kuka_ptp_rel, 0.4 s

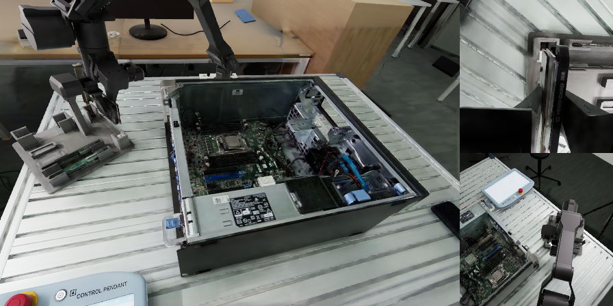R joints -15 122 107 -69 -5 -93, 431 -97 111, 14 6 -99, 97 -20 12, 12. Camera 710 349 483, -63 -24 -74, -47 87 13

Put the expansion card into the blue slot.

PTP_REL {A1 7.57, A2 -9.78, A3 -0.60, A4 -0.77, A5 -0.51, A6 10.13}
GRIP(0.0)
